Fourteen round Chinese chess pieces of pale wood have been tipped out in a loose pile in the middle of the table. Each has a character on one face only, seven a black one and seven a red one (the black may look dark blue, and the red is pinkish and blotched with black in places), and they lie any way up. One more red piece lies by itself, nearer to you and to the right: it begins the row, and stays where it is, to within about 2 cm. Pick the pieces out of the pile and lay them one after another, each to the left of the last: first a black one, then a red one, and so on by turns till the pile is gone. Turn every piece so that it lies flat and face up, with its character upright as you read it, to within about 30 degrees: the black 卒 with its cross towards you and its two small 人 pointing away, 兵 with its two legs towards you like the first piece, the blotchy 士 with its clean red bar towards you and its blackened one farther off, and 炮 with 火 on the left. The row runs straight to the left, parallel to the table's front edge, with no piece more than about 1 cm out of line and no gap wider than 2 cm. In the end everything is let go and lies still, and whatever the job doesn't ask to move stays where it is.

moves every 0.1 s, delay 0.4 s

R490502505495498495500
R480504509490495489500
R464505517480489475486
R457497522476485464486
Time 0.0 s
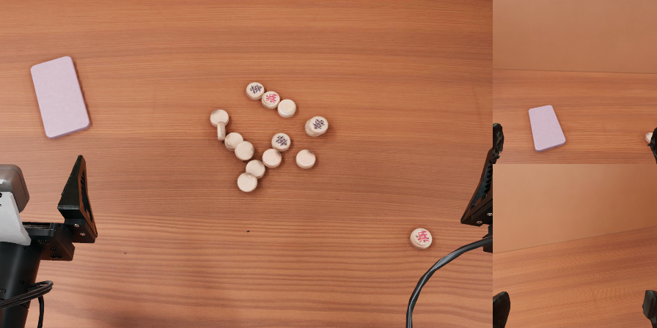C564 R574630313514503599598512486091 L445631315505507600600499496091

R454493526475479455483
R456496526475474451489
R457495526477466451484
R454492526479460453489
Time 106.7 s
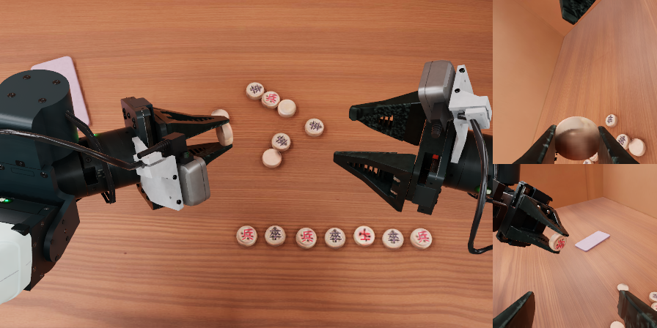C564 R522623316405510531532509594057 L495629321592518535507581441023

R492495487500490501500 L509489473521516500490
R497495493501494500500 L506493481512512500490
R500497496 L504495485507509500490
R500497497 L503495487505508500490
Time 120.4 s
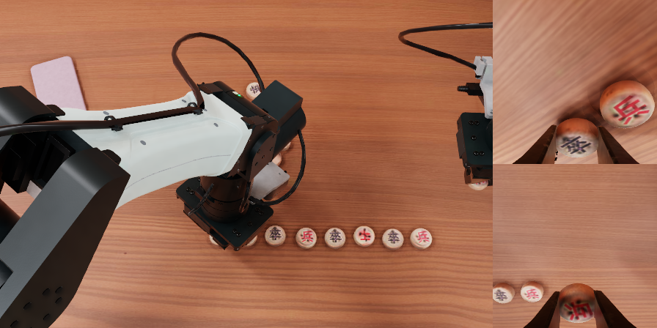C564 R571660321499600500600501495023 L490678309491599492573501431023

L499498501
L499497501
L500497502
L500497501
L500497501
L500497501
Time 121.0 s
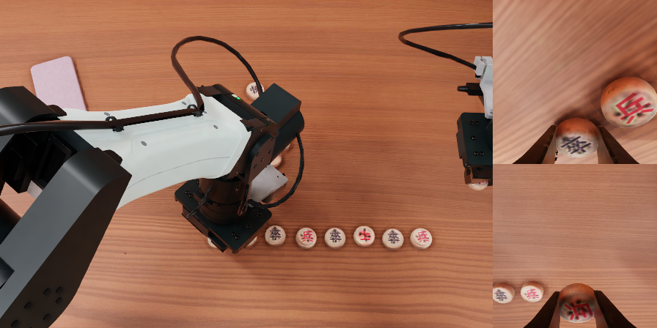C564 R571660321499600500600501495023 L490678309491599491573501432023

L500497501
L500497501
L500498502500500499514
L501498501500500499510
L501499501500500500508
hold
L504487503503501497500
L507476507507501495500
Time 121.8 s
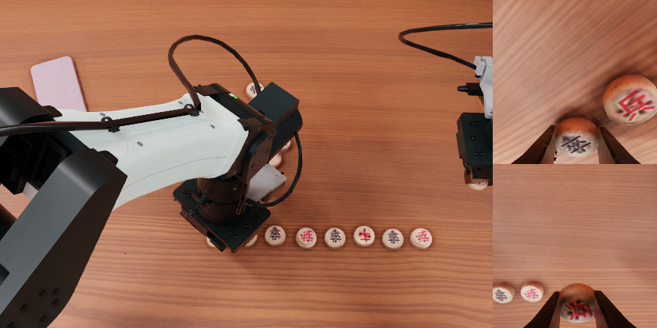C564 R571660321499600500600501495023 L489678309491599492573501432029

R487500497500496500490 L494464507507495495500
R474500495500493500490 L479459505504489497500
R449500492501484500490 L451470505501479499500
R430498490503478500490 L433482508501471499500
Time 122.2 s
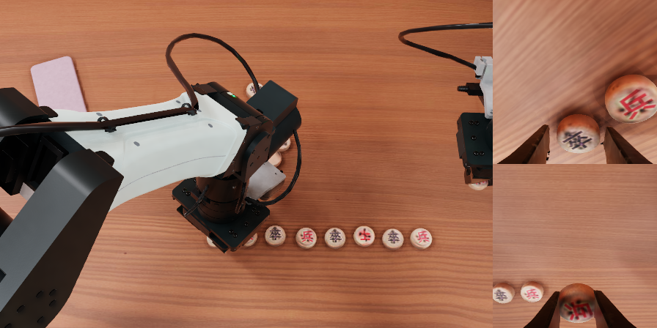C564 R571660321499600500600501495023 L489677309492599492573501432033

R418496488504472500490 L420493504500465499500
R415494490506469501490 L417499500499463500500
R414493491507466502490 L419499499499462499500
R412493493507465502490 L420499500499463499500
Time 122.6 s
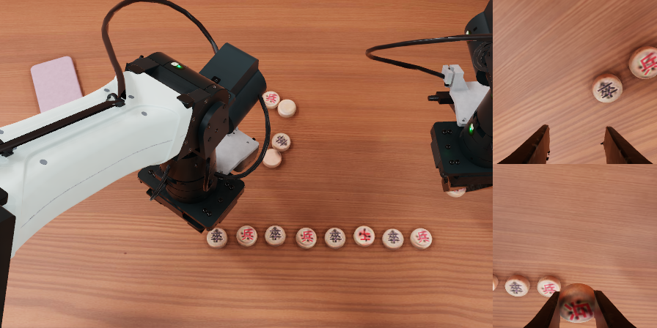C564 R560662319499600497600501508023 L480664313498600499583501444033

R410494496506463503490 L423499500499466499500
R409494496506461503490 L427499499499470499500
R409494495506461504490 L444499501499480499500
R408494493506460504490 L459499505499488499500
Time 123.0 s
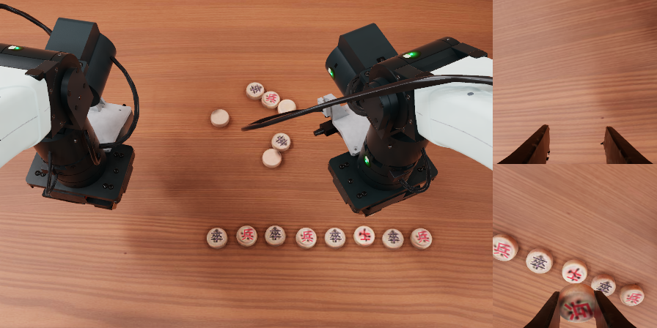C564 R532663313500600498589501545023 L450661316499600500599501486033

R411499492505463503490 L480501507499496499500
R413505491504465503490 L492502505
R441519495504473502490 L498502505
R467529498503480502490 L498502505
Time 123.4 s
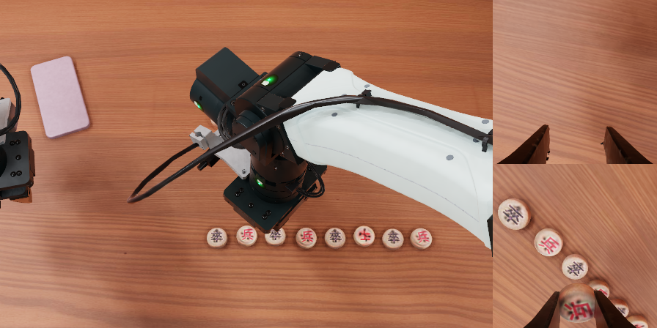C564 R503663311497600501563501577023 L426660316499600501598501522033

R488525500502488500490 L499502505
R499520500500493497490 L499502505
R504516498500496496490 L499502504
R504513499500497496490 L500501502
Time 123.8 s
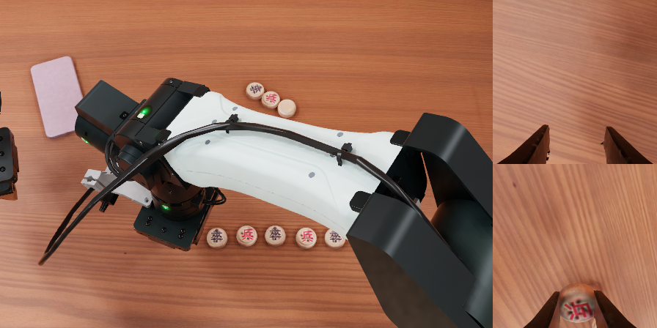C564 R479668308494600502534500594023 L423660316499600501597501525033

R504510500501498496490
R503509501501498496490
R502506501501498497490
R500503501
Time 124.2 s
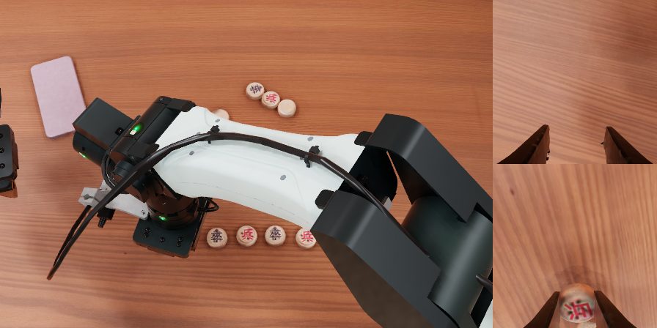C564 R478674308495600502528500596023 L423660317499600500597501524033

hold
R498500501
hold
R498500501
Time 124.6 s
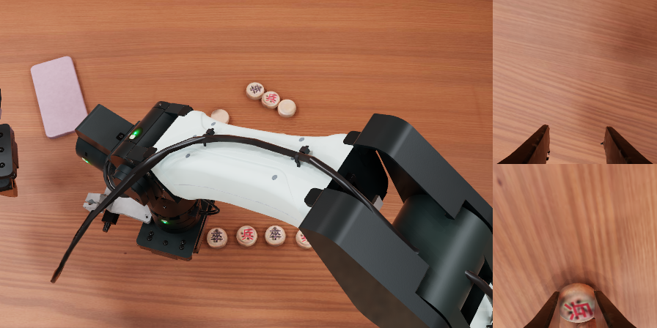C564 R479677308499600501527499596023 L423661317500600500597500523033

R498499501
R498499501
R498498501
R498498501
R498498501
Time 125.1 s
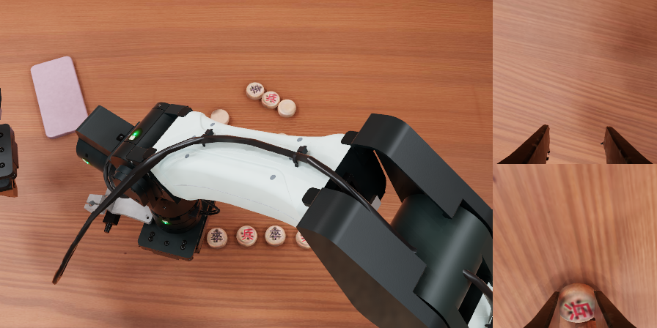C564 R479677308500600502526499596023 L423661317500600500597500523033

R498498501
R498499501
hold
hold
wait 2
